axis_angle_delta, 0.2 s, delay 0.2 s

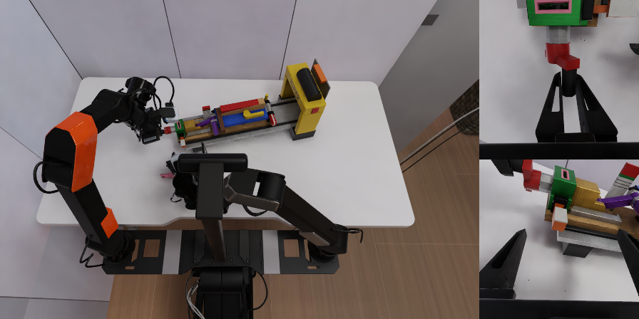R 278 109 75, 97 19 -14, 22 -94 26, 96. L 328 203 102, 27 -19 -94, -94 -25 -22, 13. Camera -178 -37 896, 46 -2 -89, -1 -100 2

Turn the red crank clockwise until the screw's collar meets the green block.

right position: 0.0 0.0 0.0; rotation: -0.42 0.30 -0.86 0.1; gripper: 9.7
left position: 0.2 0.0 0.1; rotation: 0.64 -0.75 -0.17 0.7; gripper: 2.8
